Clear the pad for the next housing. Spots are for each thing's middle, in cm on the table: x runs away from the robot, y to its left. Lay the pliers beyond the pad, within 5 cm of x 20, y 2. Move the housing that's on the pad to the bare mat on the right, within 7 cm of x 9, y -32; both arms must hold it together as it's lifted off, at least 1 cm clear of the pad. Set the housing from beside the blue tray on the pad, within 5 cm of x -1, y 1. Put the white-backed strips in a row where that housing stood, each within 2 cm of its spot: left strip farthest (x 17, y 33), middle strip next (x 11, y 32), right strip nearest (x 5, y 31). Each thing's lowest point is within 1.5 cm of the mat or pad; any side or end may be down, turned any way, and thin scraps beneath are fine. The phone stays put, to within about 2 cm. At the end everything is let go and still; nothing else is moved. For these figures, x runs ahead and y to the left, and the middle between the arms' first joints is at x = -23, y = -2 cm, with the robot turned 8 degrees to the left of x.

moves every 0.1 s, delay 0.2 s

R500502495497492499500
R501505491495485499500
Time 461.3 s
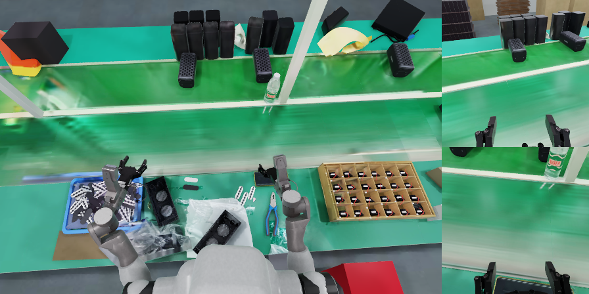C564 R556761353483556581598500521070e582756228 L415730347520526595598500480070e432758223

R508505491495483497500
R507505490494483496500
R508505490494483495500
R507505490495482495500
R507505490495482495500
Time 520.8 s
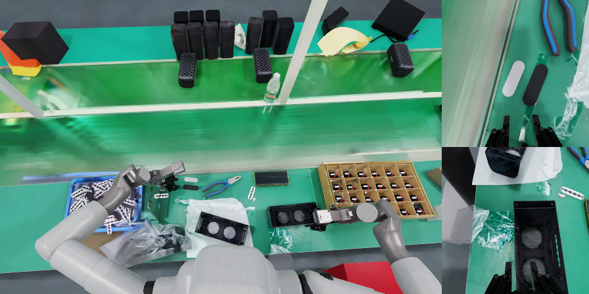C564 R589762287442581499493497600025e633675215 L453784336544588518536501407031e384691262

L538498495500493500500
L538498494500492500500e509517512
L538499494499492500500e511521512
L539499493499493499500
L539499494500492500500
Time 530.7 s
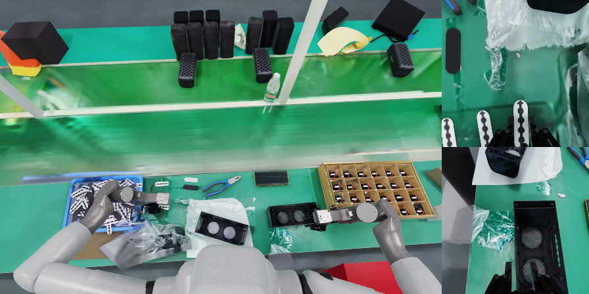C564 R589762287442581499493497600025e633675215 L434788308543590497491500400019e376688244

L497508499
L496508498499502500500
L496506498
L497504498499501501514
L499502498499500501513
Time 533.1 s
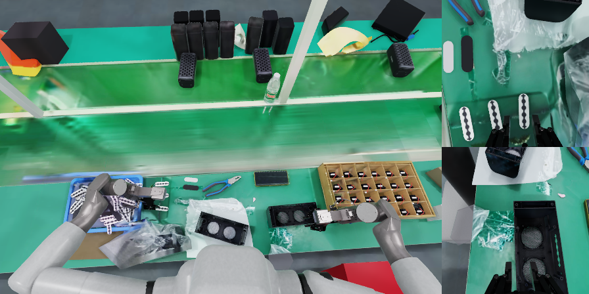C564 R589762287442581499493497600025e633675215 L432771311542591495488500401031e376686241

L502483510
L501494505
hold
hold
hold
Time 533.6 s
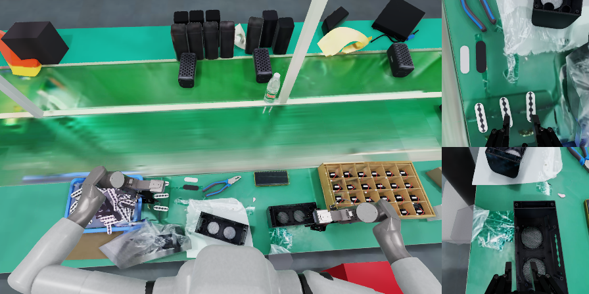C564 R589762287442581499493497600025e633675215 L432764315542591495488500401031e376684243

hold
hold
hold
hold
hold
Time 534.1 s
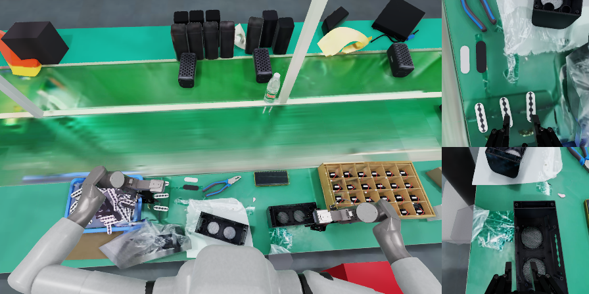C564 R589762287442581499493497600025e633675215 L432764315542591495488500401031e376684243

hold
hold
hold
hold
hold
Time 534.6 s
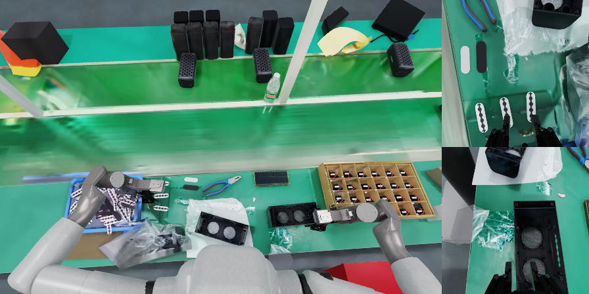C564 R589762287442581499493497600025e633675215 L432764315542591495488500401031e376684243

done
